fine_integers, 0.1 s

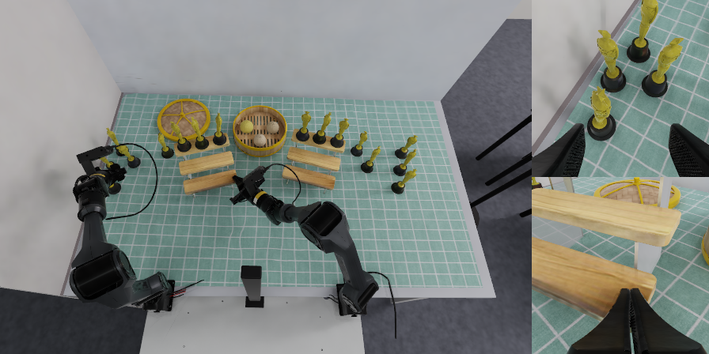R 387 81 69, 70 65 -29, 68 -73 -1, 0. L 342 494 174, 61 34 -72, 48 -88 -1, 63. Camera -89 -18 1022, 46 -1 -89, 2 -100 2
38700,8068,6898,-20738,-8078,-15284,0,34184,49447,17437,-26620,-6715,-10764,6280

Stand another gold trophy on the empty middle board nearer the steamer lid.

37998,7312,4285,-21459,-8339,-14530,22,33456,50655,16452,-26535,-7359,-10511,6352
